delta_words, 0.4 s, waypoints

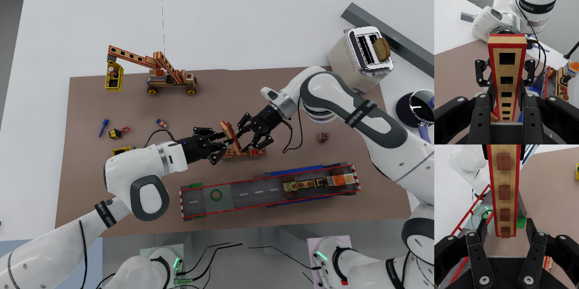R 86 682 161, -72 34 -60, -50 35 79, 57. L 36 601 162, 85 36 38, 50 -34 -80, 31. Camera 934, 1 97 23, 100 -1 0

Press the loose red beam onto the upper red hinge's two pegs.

R left 5 down 1 near 4 tipaway 1 open 1 L right 0 close 31
